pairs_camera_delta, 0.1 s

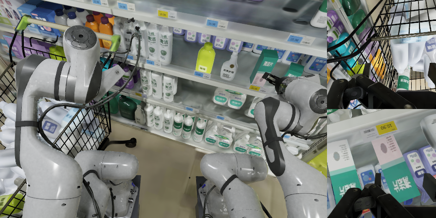R 479 -127 914, 8 -32 95, -88 -47 -8, 66. L -291 -98 788, -31 19 93, -59 73 -35, 89. Camera 1141, 0 -60 -80

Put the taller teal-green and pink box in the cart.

R: position x=+21 y=+11 z=+7 rotation rx=+0.0 ry=-4.0 rz=-0.2 grip=+1 | L: position x=+44 y=+5 z=+9 rotation rx=-0.4 ry=-1.8 rz=+2.0 grip=-1
